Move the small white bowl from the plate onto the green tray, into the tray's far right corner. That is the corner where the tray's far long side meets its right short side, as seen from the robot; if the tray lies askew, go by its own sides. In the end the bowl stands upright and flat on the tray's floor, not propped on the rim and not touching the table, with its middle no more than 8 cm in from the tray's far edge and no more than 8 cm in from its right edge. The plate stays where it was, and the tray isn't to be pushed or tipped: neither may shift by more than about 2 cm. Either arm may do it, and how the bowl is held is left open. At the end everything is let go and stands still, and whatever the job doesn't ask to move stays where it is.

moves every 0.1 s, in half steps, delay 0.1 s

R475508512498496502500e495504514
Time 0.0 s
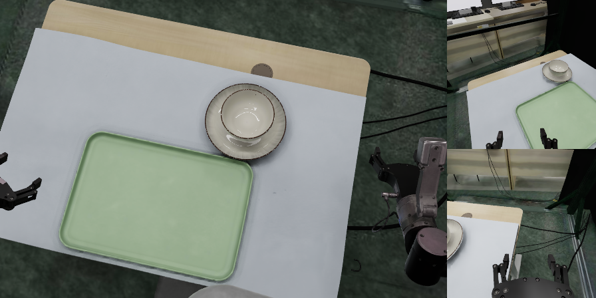C574 R578764323505556583600501493071e564727191 L406736307545560566581503442071e401698188

R409526541491486509500e482512550
R325538574483472513500e465518595
R265524595481460512500e456514626
R250498590484456505500e452502636
R285478569490458497500e459492620
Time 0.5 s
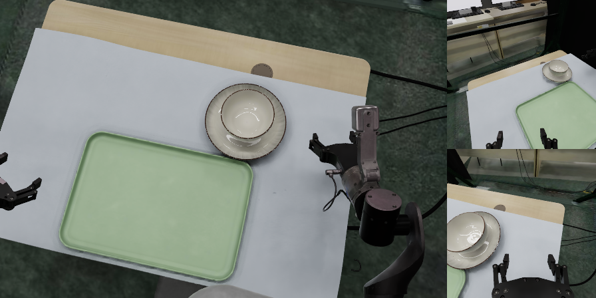C574 R543771336485566574599509513071e558730207 L406736307545560566581503442071e401698188

R361478541494472494500e472490580
R443486520498488496500e489494537
R489496507
hold
hold
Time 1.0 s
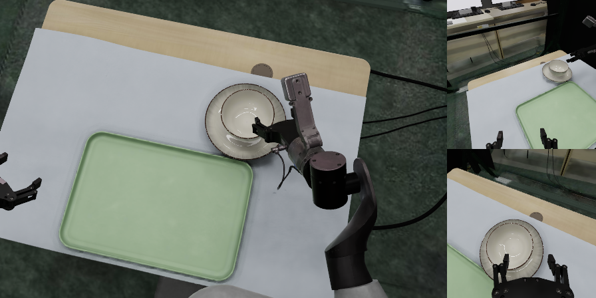C574 R519768344475569568596507528071e553728222 L406736307545560566581503442071e401698188

hold
R501526516500500500482
R507550534500500500482
R508544527498500500487
R500536532500500500483e517490537
R489540541502500500485e516484549
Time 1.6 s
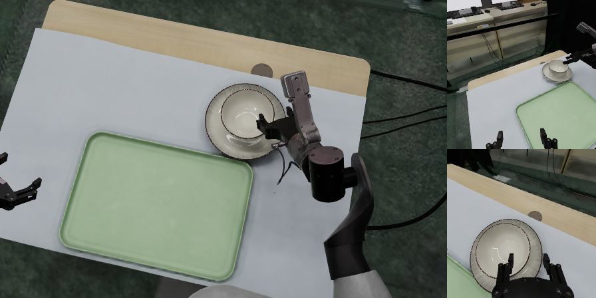C574 R519776348474569568596508528052e553727226 L406736307545560566581503442071e401698188

R495538535500500496489
R496526526
R493510517500500500460
R498502506500500500461e509496509
R498498502500500502473e510498503
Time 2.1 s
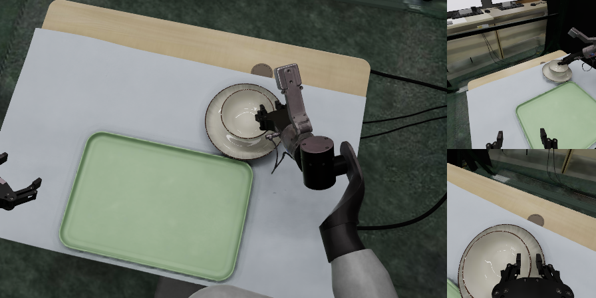C574 R518783355475570567596507528018e554725234 L406736307545560566581503442071e401698188

R504500502502500500492
R502498504502500500495
R502498502500500500495
R500498500500500500495
R500480500
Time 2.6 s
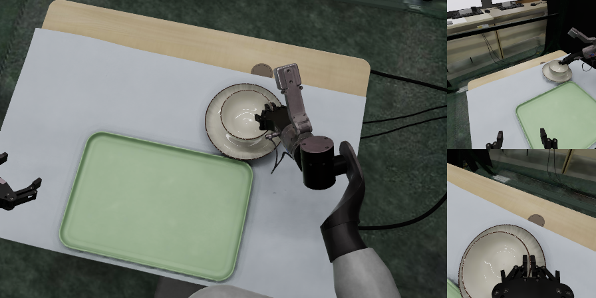C574 R518783355475569567596507528006e555725234 L406736307545560566581503442071e401698188

R500462500
R495444490
R492436481e519506482
R493458485e519504488
R498484496
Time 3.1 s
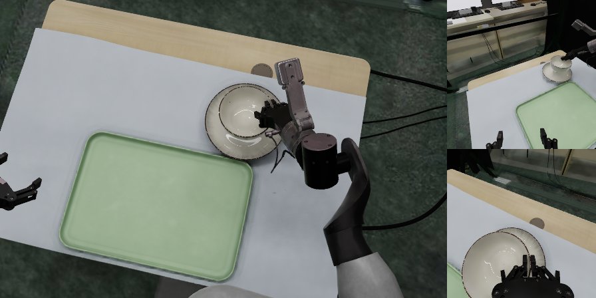C574 R517772353475569568596507528006e557725232 L406736307545560566581503442071e401698188

R500502498
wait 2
R488496471500496500495
R476492444500492500495
R476492444500492500495
R476500446500490500495e525508466
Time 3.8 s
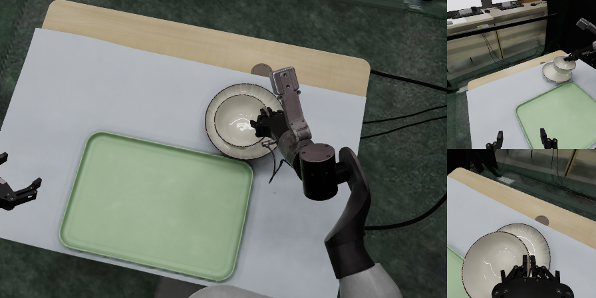C574 R514770346473569567595507531006e559727227 L406736307545560566581503442071e401698188

R473504440500490500495e529506464
R473508434500490498495
R471514434500490500495
R471520434500488500495
R473520438500490500495
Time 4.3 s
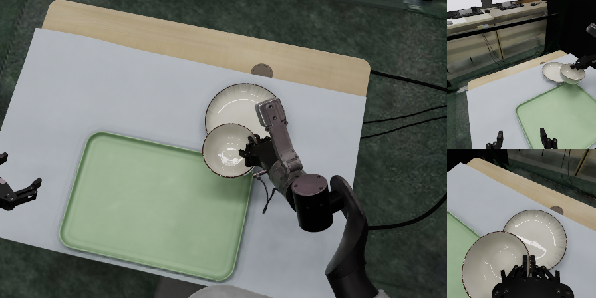C574 R507772331467569564592507539006e564728218 L406736307545560566581503442071e401698188

R483510463
R488520477500496500495
R493526483
R492534479
R493528485e510498495
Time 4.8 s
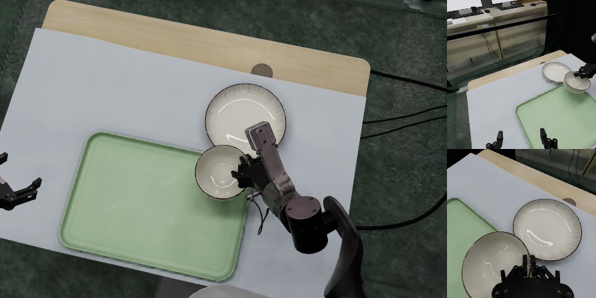C574 R504777323464569563590507543006e566729212 L406736307545560566581503442071e401698188

R495522488498498500495e512498499
R500516494
R500512500
R500514502
R500514502
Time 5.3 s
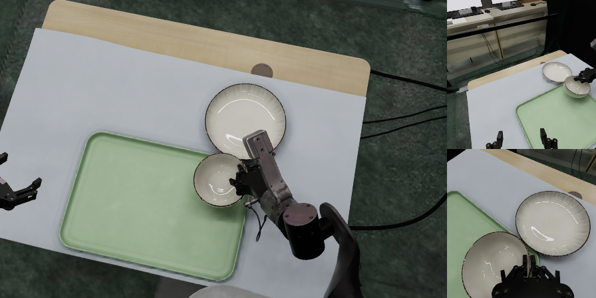C574 R503782321464570562590507544006e567729212 L406736307545560566581503442071e401698188

R500514502
R498508502
hold
hold
hold
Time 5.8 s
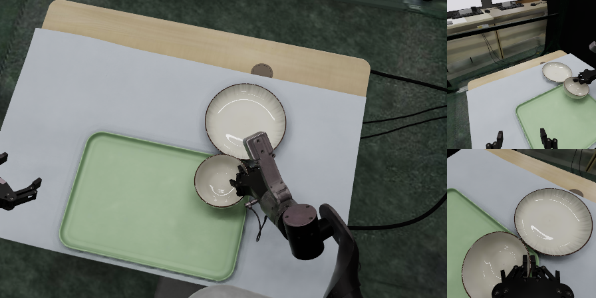C574 R503784321464570562590507544006e567729212 L406736307545560566581503442071e401698188

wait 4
R500500500500500500525
R500500500500500500525
R500500500500500500520
R500500498500500500505
R500502498
hold
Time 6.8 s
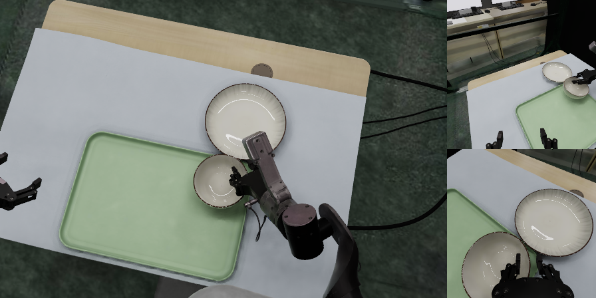C574 R503784321464569562589507544029e567729211 L406736307545560566581503442071e401698188

hold
R512474477500500500514
R525446458500500500514
R536424445500500500538
R539418439500500500531
R525450460502500500520
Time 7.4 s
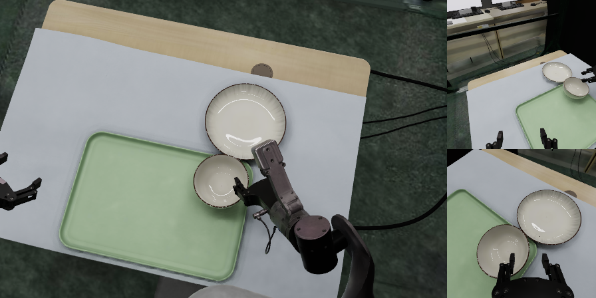C574 R507773313463570562589507545058e572728205 L406736307545560566581503442071e401698188

R511484485502502500505
R504500498
hold
hold
hold
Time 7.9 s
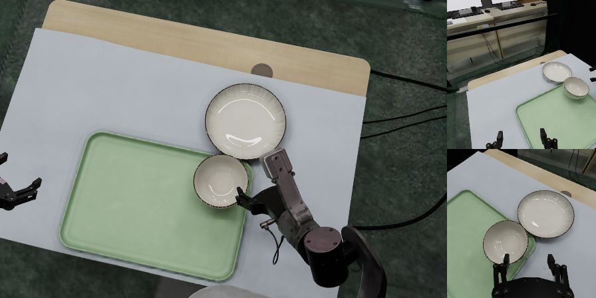C574 R509769309464569562589507544070e574727200 L406736307545560566581503442071e401698188

hold
hold
hold
hold
hold
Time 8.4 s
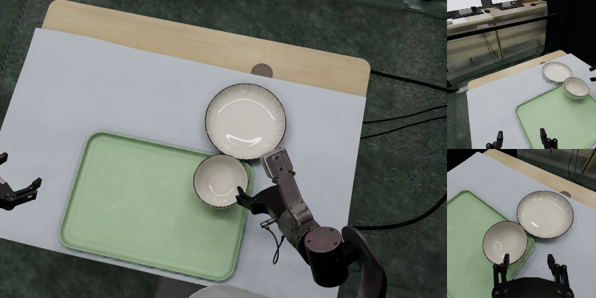C574 R510769309464569563590507544070e574727200 L406736307545560566581503442071e401698188

hold
hold
hold
hold
hold
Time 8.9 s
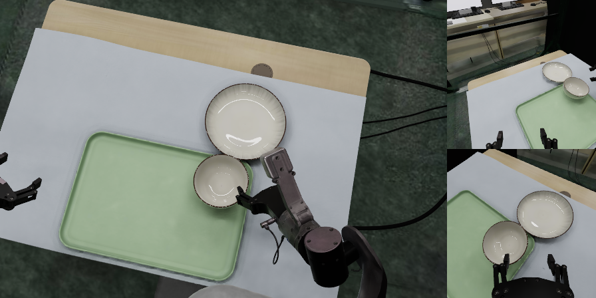C574 R510769309464569563590507544070e574727200 L406736307545560566581503442071e401698188

done
